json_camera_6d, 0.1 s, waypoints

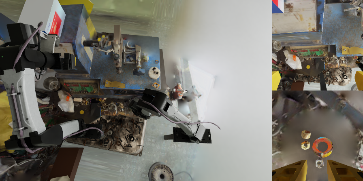R 7 130 1114, -23 -5 97, 81 -57 16, 23. L -326 -128 631, 4 -17 99, 100 5 -3, 94. Camera 1132, 1 -32 -95
{"right": {"position": [0.007, 0.130, 1.114], "rotation": [-0.544, -0.822, -0.169, 0.807, -0.568, 0.164], "gripper": 0.023}, "left": {"position": [-0.326, -0.128, 0.631], "rotation": [0.047, -0.985, -0.168, 0.998, 0.053, -0.032], "gripper": 0.094}}

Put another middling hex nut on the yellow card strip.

{"right": {"position": [0.013, 0.136, 1.127], "rotation": [-0.540, -0.824, -0.174, 0.807, -0.565, 0.172], "gripper": 0.023}, "left": {"position": [-0.326, -0.128, 0.630], "rotation": [0.047, -0.984, -0.169, 0.998, 0.054, -0.032], "gripper": 0.094}}
